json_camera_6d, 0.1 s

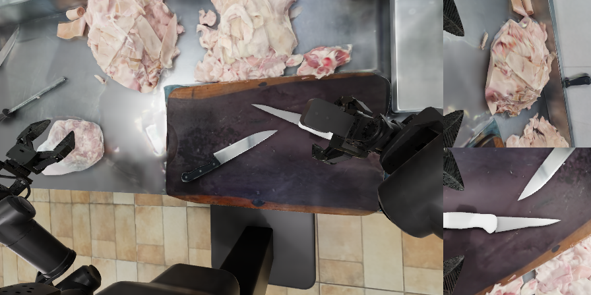R 244 -49 605, -6 -17 98, 37 -92 -14, 86. L -461 -76 737, 46 -76 46, 89 36 -28, 95. Camera 750, -30 1 -95
{"right": {"position": [0.244, -0.049, 0.605], "rotation": [-0.926, -0.359, -0.117, 0.373, -0.918, -0.137], "gripper": 0.086}, "left": {"position": [-0.461, -0.076, 0.737], "rotation": [-0.045, -0.538, -0.842, 0.889, 0.362, -0.279], "gripper": 0.095}}

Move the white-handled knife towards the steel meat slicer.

{"right": {"position": [0.244, -0.048, 0.618], "rotation": [-0.925, -0.361, -0.115, 0.375, -0.918, -0.131], "gripper": 0.057}, "left": {"position": [-0.461, -0.076, 0.737], "rotation": [-0.045, -0.538, -0.842, 0.889, 0.362, -0.279], "gripper": 0.095}}
